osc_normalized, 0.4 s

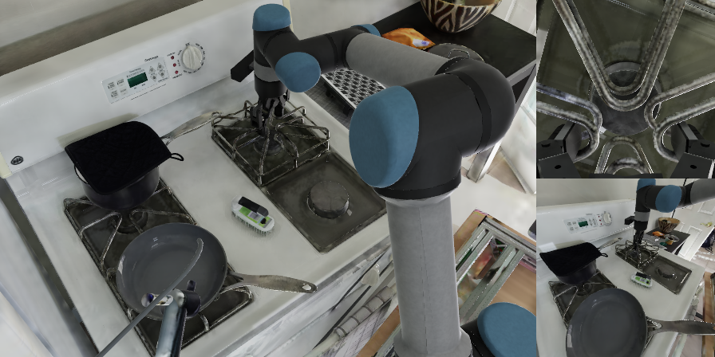R 687 -29 64, -1 0 -100, 34 -94 0, 65. Camera -31 521 921, 52 -39 -76, -60 -80 1

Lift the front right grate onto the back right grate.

[-0.004, -0.004, -0.022, 0.001, -0.003, -0.005, -0.88]
